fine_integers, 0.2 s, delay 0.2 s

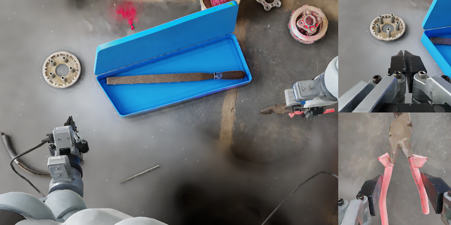R 510 -189 62, -5 9 -99, 84 54 0, 52. L 232 348 138, 69 40 -60, 50 -86 1, 3. Camera 127 33 1430, 17 7 -98, 38 -92 0
51034,-18928,6161,-14608,-26799,-798,5177,23238,34821,13847,-25349,-6929,-12679,287

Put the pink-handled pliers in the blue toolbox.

52387,-8547,9951,-14514,-27328,-3191,3651,22006,29373,12677,-24711,-13154,-10579,2000
